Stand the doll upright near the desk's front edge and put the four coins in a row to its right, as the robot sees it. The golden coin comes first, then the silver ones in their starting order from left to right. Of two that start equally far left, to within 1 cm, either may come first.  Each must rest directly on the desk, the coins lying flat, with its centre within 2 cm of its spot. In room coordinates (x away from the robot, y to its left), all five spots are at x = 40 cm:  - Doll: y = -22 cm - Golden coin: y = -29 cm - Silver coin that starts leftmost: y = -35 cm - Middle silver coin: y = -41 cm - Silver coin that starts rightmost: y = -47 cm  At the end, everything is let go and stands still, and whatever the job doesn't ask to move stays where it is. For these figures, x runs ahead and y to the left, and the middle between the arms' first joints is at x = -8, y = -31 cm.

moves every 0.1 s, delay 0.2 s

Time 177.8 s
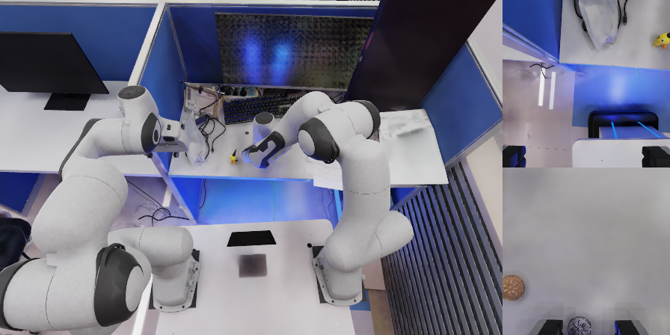C560 R516771425499600502587500550033e560635361 L428696378499600495600501502078e433614265

R499501548498514500500
R492507550497515500500
R487511548497514500500
R478513547497514500500
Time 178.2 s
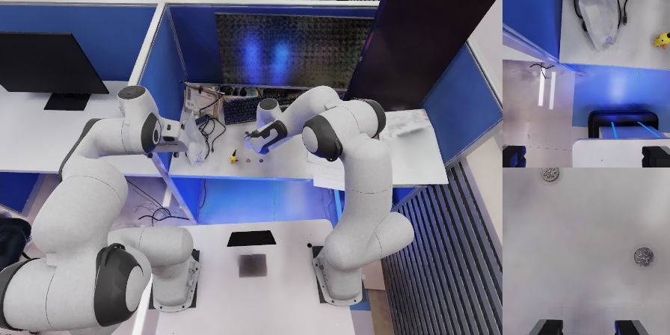C560 R519765438500600502592499539033e562635363 L428696378499600495600501502078e433614265

R472513546498514500500
R467512544498514500500
R461514541498514500500
R459515536498514500500
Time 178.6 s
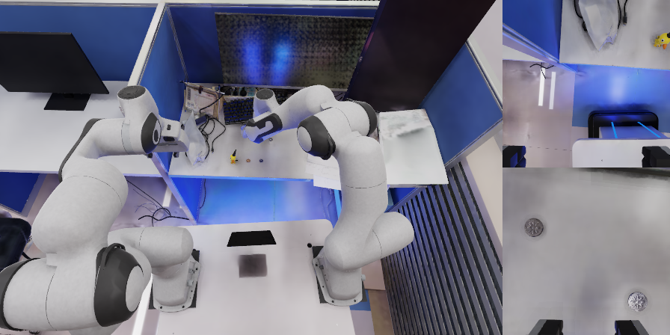C560 R515765450499600502596500527033e560642368 L428696378499600495600501502078e433614265

R460516531498513499500
R465519525498514499500
R470520521498513499500
R476520517498513500500
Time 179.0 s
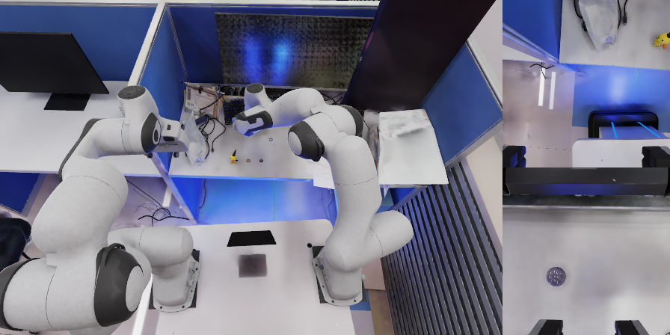C560 R505766458499600501599501516033e555651371 L428696378499600495600501502078e433614265

R482517513498510500500
R487516510499507500500
R491515507499504499500
R493515505499503499500
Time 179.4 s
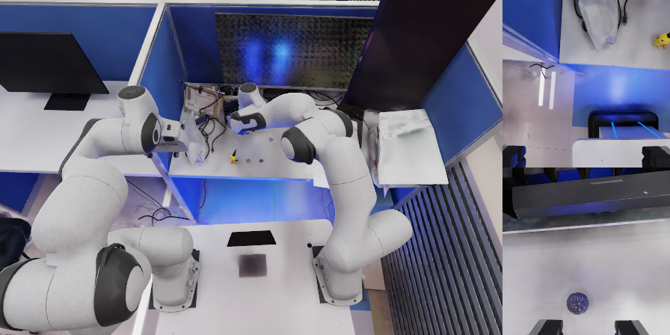C560 R499770461499600501600501506033e552658373 L428696378499600495600501502078e433614265

R494516503
R494516503
R494516503
R493514503
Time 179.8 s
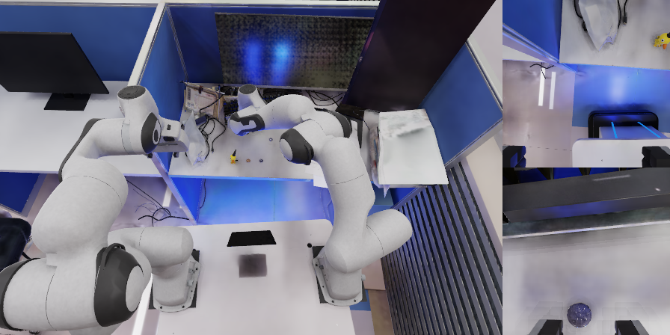C560 R499772462500600501600500505033e551661373 L428696378499600495600501502078e433614265

R493511503
R493508504
R493506504
R494506504
